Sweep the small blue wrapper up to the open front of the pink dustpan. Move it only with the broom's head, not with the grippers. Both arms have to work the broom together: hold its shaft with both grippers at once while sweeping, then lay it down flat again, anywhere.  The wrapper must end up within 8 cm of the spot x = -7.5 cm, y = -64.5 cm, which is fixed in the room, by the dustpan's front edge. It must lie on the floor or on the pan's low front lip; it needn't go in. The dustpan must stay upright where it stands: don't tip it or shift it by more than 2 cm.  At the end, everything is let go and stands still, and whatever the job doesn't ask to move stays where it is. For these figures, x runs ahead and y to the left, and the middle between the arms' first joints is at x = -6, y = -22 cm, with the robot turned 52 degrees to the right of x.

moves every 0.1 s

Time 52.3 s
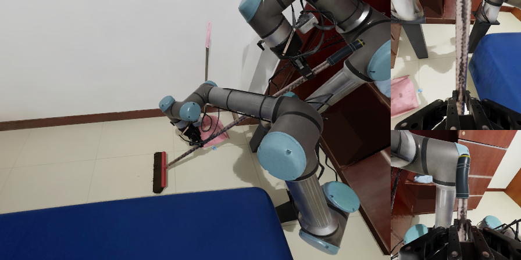C557 R600596373576562481489484402021 L511707366551584480488484402021

R498503501 L495502499
R498503501 L495502499500499501490
R498503501 L496502499
R499502500 L497501499
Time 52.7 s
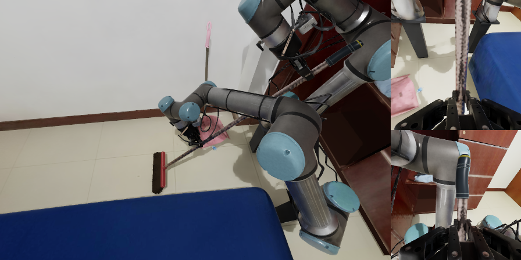C557 R600597373576562482489484402021 L510708366551584480488484402021

R499502500 L497501499
L498501499
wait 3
R498505500500500501490 L494502499
R495509501500499502490 L488504499500499501490
R492514502 L483506499500499502490
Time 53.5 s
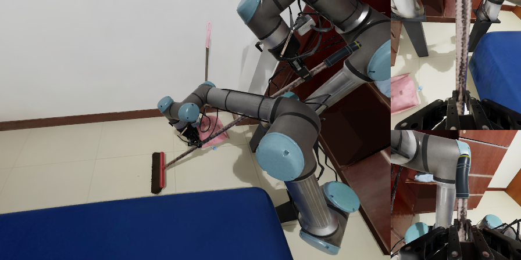C557 R599598373576563482489484402021 L509708365550584481490484402021

R490516502500499503490 L480507498
R490518503500499503490 L478508498500499503490
R489519503500498503490 L477508498500499503490
R489519503500498503490 L476508499500499504490
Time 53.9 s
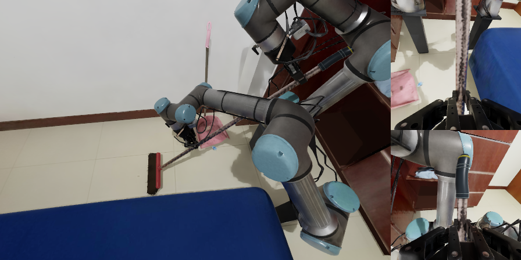C557 R596602374574565482491484402021 L504710365548585481491483402021

R489519503500498503490 L476508499500499504490
R489520503500498503490 L476508499500499504490
R489520502500499504490 L476508499500499504490
R489521502500499504490 L476509499500499503490
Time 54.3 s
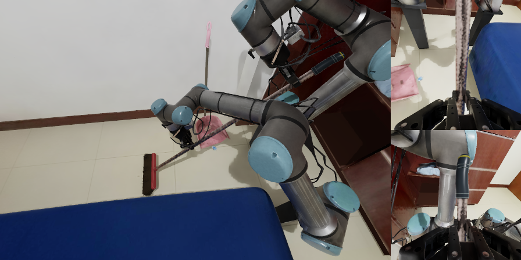C557 R593607374573567483493484402021 L498712364546587481492483402021

R488521502500499504490 L476509499500499503490
R488521503500499503490 L476509499500499503490
R488521503500498503490 L476509499501498503490
R489521503500498503490 L476509499501498503490
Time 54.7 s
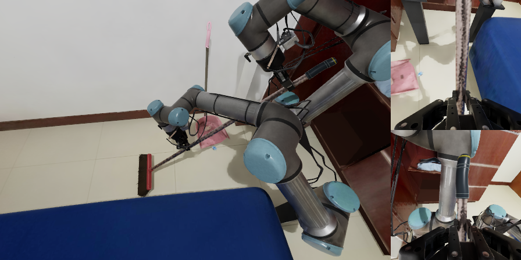C557 R591612375571569484494483402021 L492714364544588482494483402021

R489521503500498503490 L476509499501498504490
R489522503500499503490 L477509499500499504490
R489522503500499503490 L477509499500499504490
R489522503500499503490 L477509499500499504490
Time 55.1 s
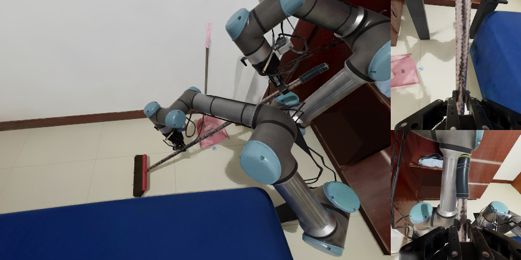C557 R588617376569571485496483402021 L487717364541589483496483402021

R489523503501499504490 L477510499500499503490
R489523503501499504490 L477510499500499503490
R489523503501499504490 L477510499500499503490
R489523503500499504490 L478510499500499503490
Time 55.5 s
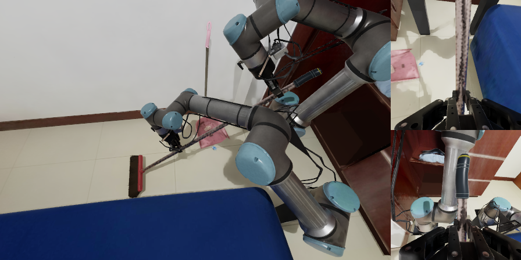C557 R585622376567573486497484401021 L481719363539591483497483402021

R489523503500499503490 L478510499500499504490
R490523502500499503490 L478510499500499504490
R490523502500499503490 L478510499500499504490
R490523502500499503490 L479509500500499503490
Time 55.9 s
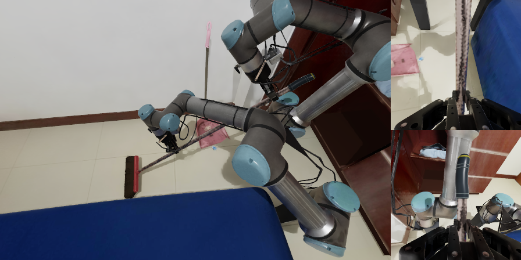C557 R582627377565575486498483401021 L476721363536592483498483402021

R490524502500499503490 L479509500500499503490
R491524502500499503490 L479510500500499503490
R491524503500499503490 L479510500500499503490
R490524503500499504490 L480510500500499504490
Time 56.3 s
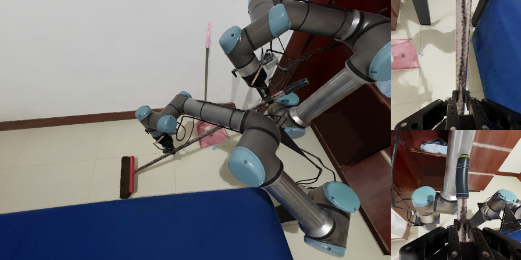C557 R580632377564576487499483401021 L472724363535592484500483402021

R490523503500499504490 L480510499500499504490
R491523502500499504490 L480510499500499504490
R491524502500499503490 L480510499500500503490
R491524502500499503490 L481510499500500503490
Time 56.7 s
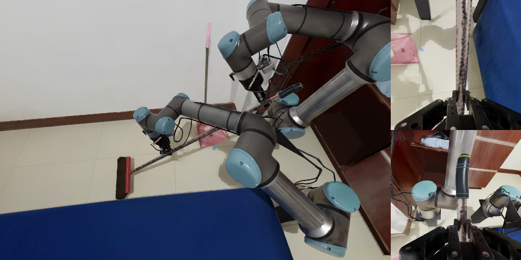C557 R578638378561578487501483401021 L467726362532593484501483402021

R491524502500499503490 L481510500500500503490
R491524502500499503490 L481510500501500503490
R491524502500499503490 L481510500501499503490
R491524502500499503490 L481510500501499503490
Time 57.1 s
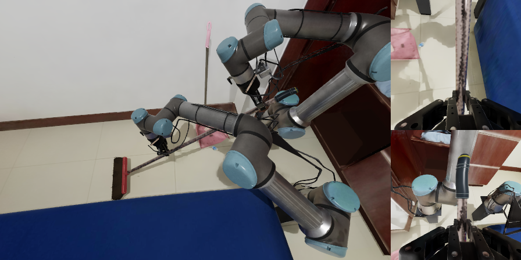C557 R575644378559580488502483401021 L462729362529594484502483401021

R491524502500499503490 L482510500500499504490
R492524502500499503490 L482510499500499504490
R492525502500499503490 L483510499500500504490
R492525501500499503490 L483510499500500503490
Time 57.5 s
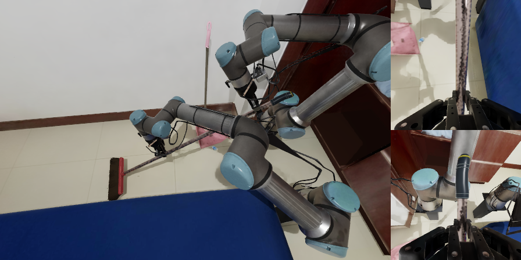C557 R573650379557581488503483401021 L458731361527595484503483402021

R492525501500500503490 L483510500500500503490
R492525501500500503490 L483510500500500503490
R492525501500500503490 L483511500500500503490
R492525501500500503490 L483511500500500503490
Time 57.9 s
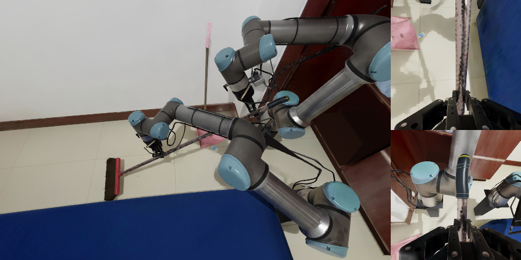C557 R571655379555583488504484401021 L454734361524596484504483402021

R492524501500499503490 L484511500500499503490
R493524501500499503490 L484510500500499503490
R493524501500499503490 L485510499500499503490
R493525501500499503490 L485510499500500503490
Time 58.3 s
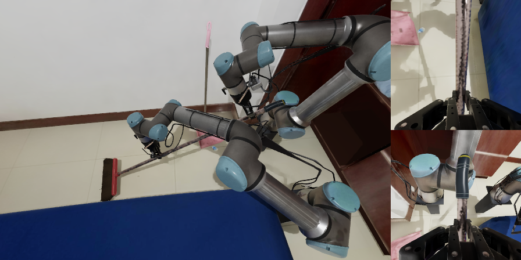C557 R569661379553584489505484401021 L450736361522596484505483402021

R494525501500500503490 L485511500500500503490
R494525500500500503490 L485511500500500504490
R494525500500500503490 L485511500500500504490
R493525500500500503490 L485511500500500504490
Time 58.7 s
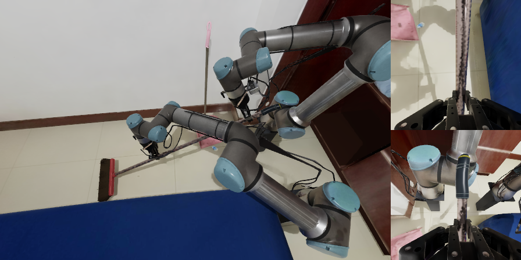C557 R568667379551586489506484401021 L446739361519597484506483402021

R493525500500500503490 L485510499500500503490
R494525500500500503490 L485510499500500503490
R494525500500500503490 L486510499501500503490
R494525500500500503490 L487511499501500503490
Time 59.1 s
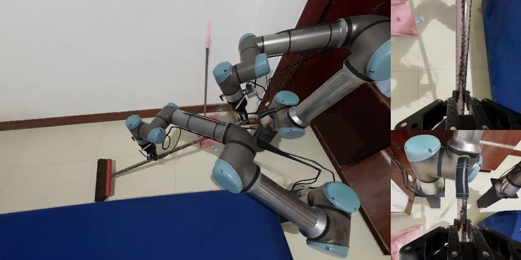C557 R566673379548587489506484401021 L443742360517597485506483402021

R494525500500499503490 L487511499501500503490
R494525499500499503490 L487511499500500503490
R494525499500499503490 L487511500500500503490
R495525499500500503490 L487511500500500503490
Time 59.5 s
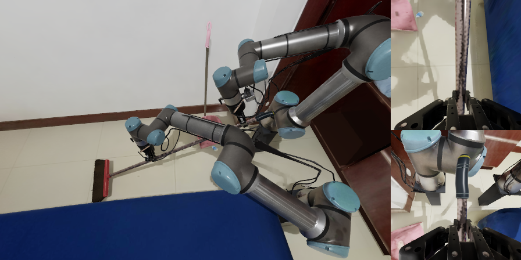C557 R564678379546588489507484402021 L440744360514598485507484402021

R495525499500500503490 L487511500500500503490
R495525499500500503490 L487511500500500503490
R495525499500500503490 L488511499500500503490
R495525498500500503490 L488511499500500503490
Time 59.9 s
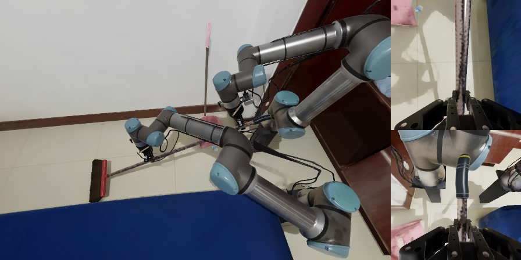C557 R563684379544589489507484402021 L437747360512598485507484402021

R495525498500500503490 L488511499500500503490
R496526498500500503490 L488511499500500503490
R496526498500500503490 L489511499500500503490
R496526498500500503490 L489511499500500503490
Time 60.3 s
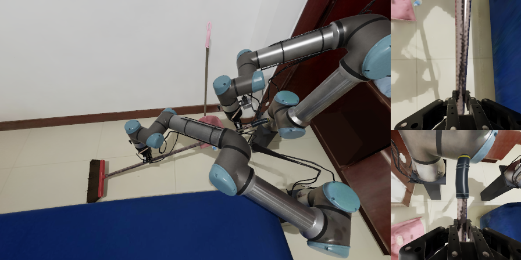C557 R562690379542590489508485402021 L434749359510598485508484402021

R496525498500500503490 L489511500500500503490
R496525498500500503490 L489510500500500503490
R496525498500500503490 L489510500500500503490
R496525498500500503490 L490511499500500503490
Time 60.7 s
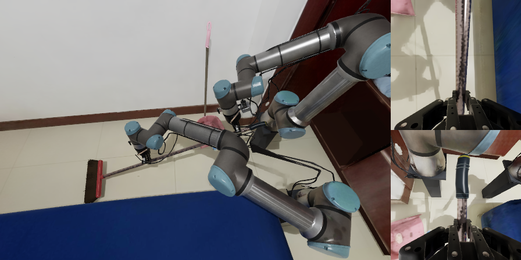C557 R561696379539591489508485402021 L431752359507599485509484402021

R496525497500500503490 L490511499500500503490
R497525497500500503490 L490511499500500503490
R496525497500500503490 L490511499500500503490
R497525497500500503490 L491511500500501503490
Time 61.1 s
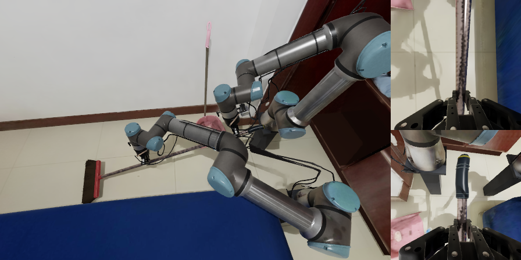C557 R560702378537592489509485401021 L429755358505599485509484402021

R497525497500500503490 L491511499501501503490
R497525497500500503490 L491511500501501503490
R497525497500500503490 L491511499501501503490
R497525497500500503490 L492512499500500503490
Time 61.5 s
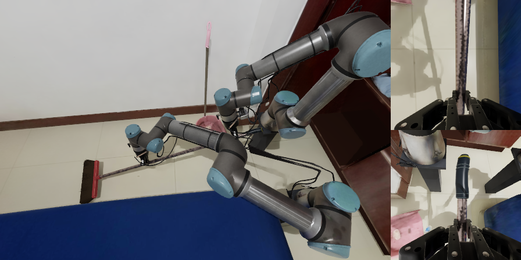C557 R559707378535593490509485401021 L427757358502599485509485402021

R497525496500500503490 L492511499500500503490
R497525496500500503490 L492511499500500503490
R497525496500500503490 L492511499500500503490
R497525496500501503490 L492511499500500503490
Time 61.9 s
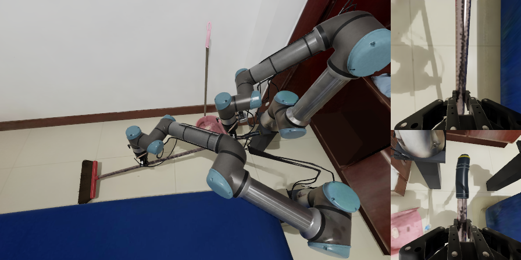C557 R558713377533594490510486401021 L425760357500599485509485402021

R497525496500501503490 L492511500500501503490
R497525496500501503490 L492511500500501503490
R498525496500501503490 L493511500500501503490
R498525496500500503490 L493511499500501503490
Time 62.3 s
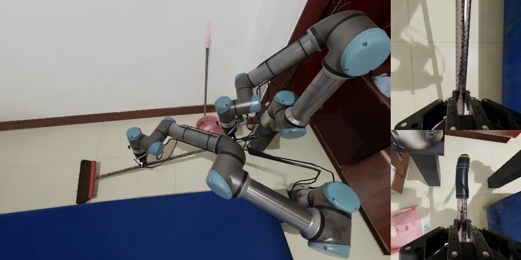C557 R557720376530595489509486401021 L423763357497599485510486402021

R498525496500500503490 L494512499500501503490
R498525496500500503490 L494512498
R498525496500500503490 L494513498500501503490
R498525496500500503490 L494513498
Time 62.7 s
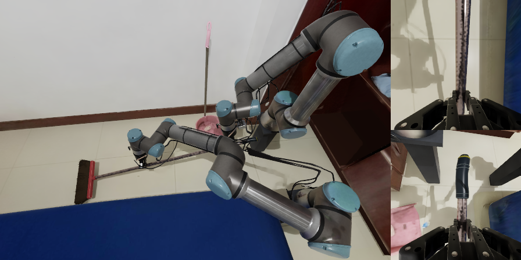C557 R557726375528596489510486401021 L421765357494599485509486401021

R498524496500501503490 L494512499500500503490
R499524495500501503490 L495512499
R499524495500501503490 L495512499500500503490
R499524495500501503490 L495512499
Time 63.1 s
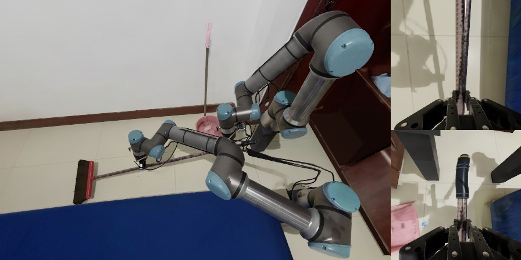C557 R556732374525596489509487401021 L420768356492599485510486401021

R499525495500500503490 L495512498500501503490
R499525495 L495513498500501503490
R499525495500500503490 L496513498500501503490
R499525495 L496512498500501503490
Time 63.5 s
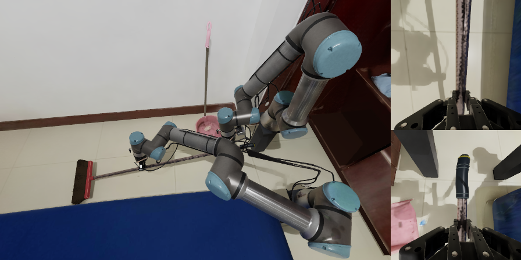C557 R556738373523597489509487401021 L418770356489598486510487401021

R499524495500501503490 L496512498
R499524494 L496513498500501503490
R500524494501501503490 L496513498
R500524494 L497513498
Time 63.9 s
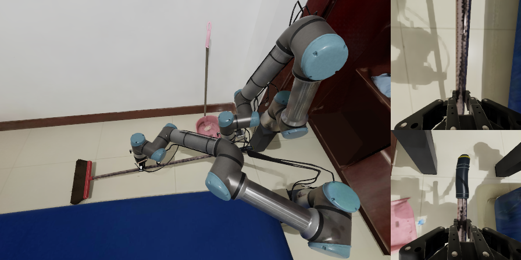C557 R555743372521597489509487401021 L417773355487598486509487401021

R500525494501501503490 L497513498500501502490
R500525495 L497513498500501503490
R500525495500500503490 L497513498500501503490
R500525495 L497513498
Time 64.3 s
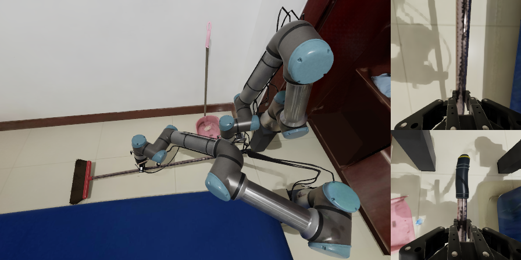C557 R555749371518598490509488401021 L416776355485598486509487401021

R500524495500500503490 L497513498500501503490
R500524495 L498514498
R501524494500501503490 L498514498
R501524494 L498514498500501502490
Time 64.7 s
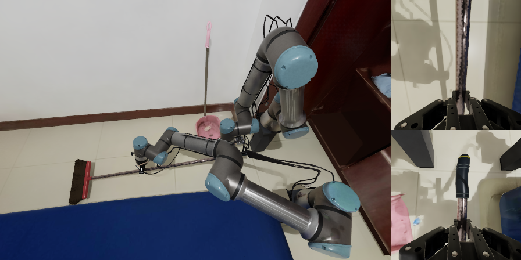C557 R555755370516598490509488401021 L416778354483598486509487401021

R501524494 L498514498500501502490
R501524494500501502490 L498514498500501503490
R501525494500501502490 L498514498
R501525494500501503490 L498514497501501503490
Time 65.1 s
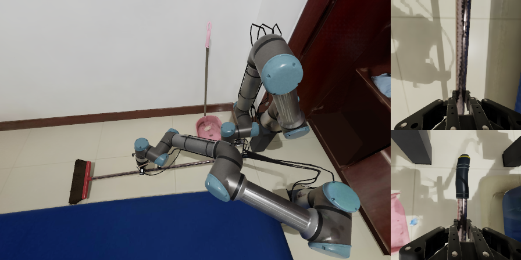C557 R555761368514598490508488401021 L415782354481597486509488401021

R500525494 L498513497
R501524494 L498513497500501503490
R501524494500501502490 L499514497
R501524494500501502490 L499514498
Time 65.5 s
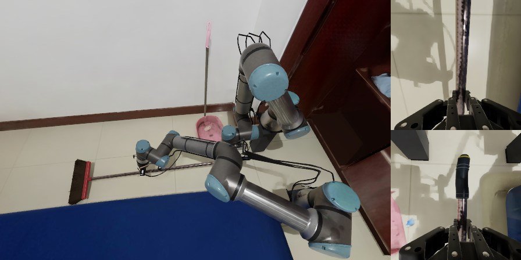C557 R555767367512599490508489401021 L415785353479597487508488401021

R501524494501501502490 L499514498500501502490
R501525494501501503490 L499514498500501502490
R501525494 L499513498500501503490
R501525494 L499514497
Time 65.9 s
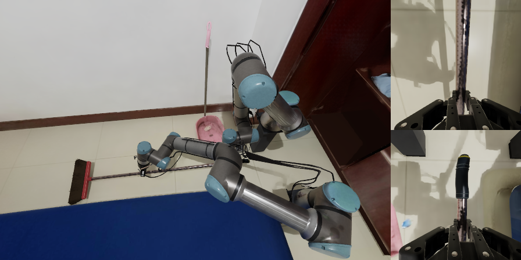C557 R555773365510599490508489401021 L414788353477596487508489401021

R501524494500500502490 L499514497500501503490
R501524494 L499514497
R501524494500500502490 L500514497
R501524494500501502490 L500514498500501502490
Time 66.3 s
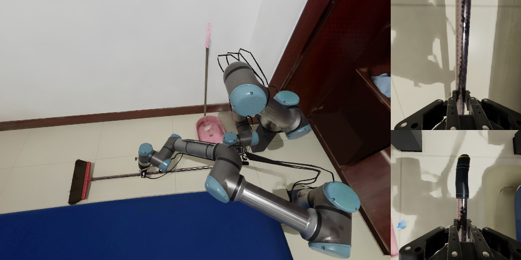C557 R555779364508599490508489401021 L414791352475596487508489401021

R502525494500501503490 L500514498500501502490
R502525494 L500514498500501503490
R502525494 L500514498
R502524494501501502490 L500514498
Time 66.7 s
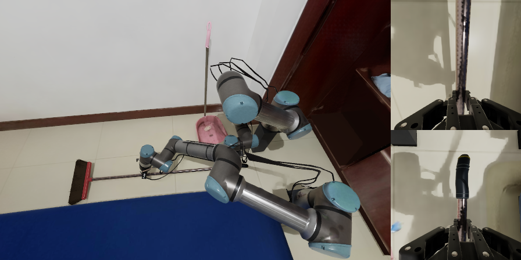C557 R555784363506599490507490401021 L414794352473596488507489401021

R502524494 L500514498501501503490
R502524494501501502490 L500514498
R502524494 L501515497
R503524493500501502490 L501516497500501502490
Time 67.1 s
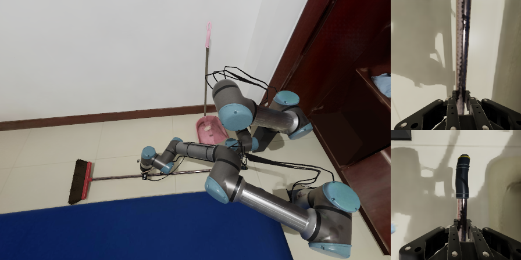C557 R555790361504599491506490401021 L414797351471595488507490401021

R503525493 L502516497
R503524493500501502490 L502517497500501502490
R503524494 L502516497
R503522494500500502490 L502516497500501502490
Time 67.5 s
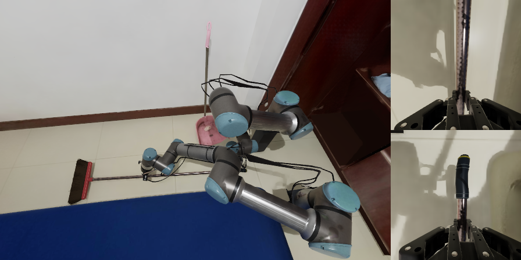C557 R556796360502600490506490401021 L414799351469594489506490401021

R503519495 L502514498
R503517496 L502513497
R503516496501500501490 L503512498500501501490
R503515496 L503511498
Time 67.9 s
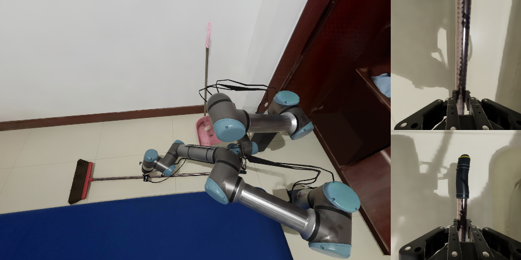C557 R556800359501600490506490401021 L414802351468594489506490401021

R503514496 L503511498
R503513497500501501490 L503511498500501501490
R503512497 L502510498
R503509497 L502509498
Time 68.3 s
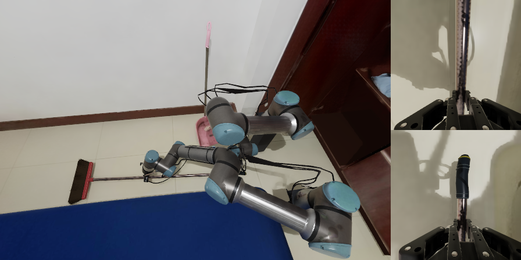C557 R556803358500600491506491401021 L414803350467594489506491401021

R503509498 L502509498
R503508498 L502508498
R503508498 L502508498500500501490
R503507498501500500490 L502507498
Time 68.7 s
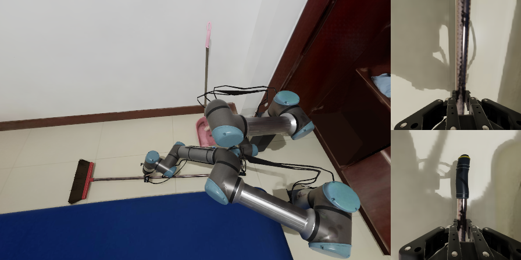C557 R556805357499600490505491401021 L414805350466594490505491401021

R503507498 L502507498
R503506498 L502507498
R503506498 L502506498
R503505499 L502506498
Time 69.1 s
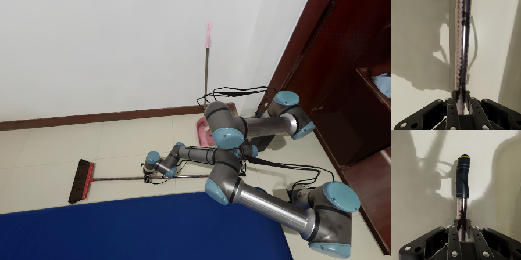C557 R556806357499600491505491401021 L414805350466593490505491401021

R502504499 L502505498
R502504499 L502505498
R502504499 L502505498
R502504499500500500490 L502506498
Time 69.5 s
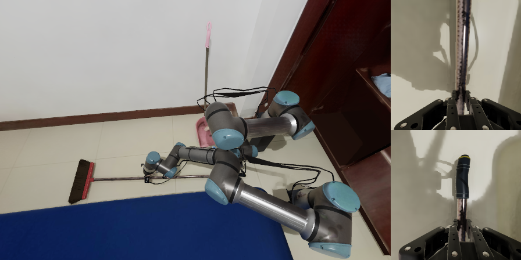C557 R556807356499600491505491401021 L414806350466593490505491401021

R502504499 L502506498
R502504499 L502506498500501500490
R502504499 L502506498
R502504499 L502505499
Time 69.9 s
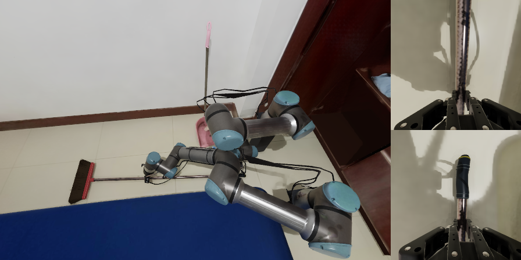C557 R556808356498600491505491401021 L414807350465593490505491401021

R502504499 L502505498
R502504499 L502504498
R502503500 L502504499
R502502500 L501504499
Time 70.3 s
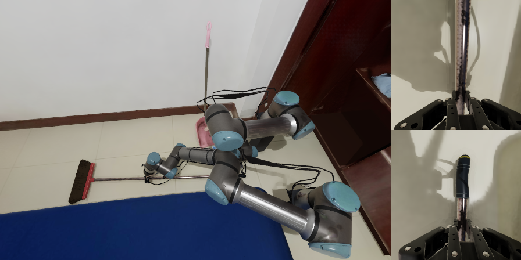C557 R556809356498600491505491401021 L414807350465593490505491400022

R502501500 L501503499
L501503499
L501502499
L501502499
L501502499
L501502499
L501502499
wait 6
R501501501500500500539 L501501499500500501539
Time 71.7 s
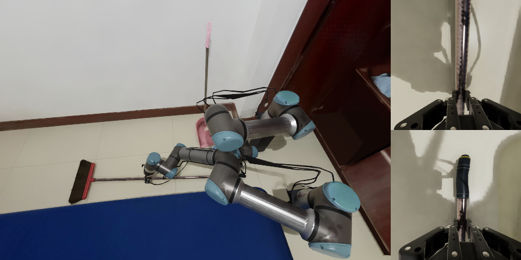C557 R557809356498600491505491401021 L415808350465593490505491400022

R501501501500500500539 L501501499500500501539
R501501501500500500539 L501501499500500501539
R500500500500500501539 L500500499499500500539
R500500500500500501536 L499499500500500500536
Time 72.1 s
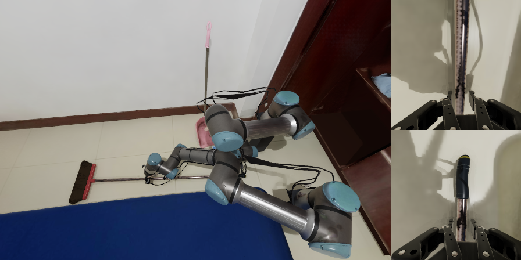C557 R557809356498600491505491401047 L415808349465593490505491401046

R499499500500500501521 L499498501500500500521
R500500500500500500507 L499498501500500500508
L499498501
L499498501
L499498501
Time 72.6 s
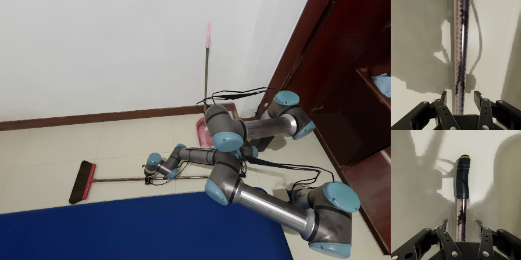C557 R557809356498600491505491401060 L415808349465593490505491401060

L499498501
L499498501
L499498501
L499498501
R498493500 L499493501
R498487500 L499487501
R499481500 L500482501
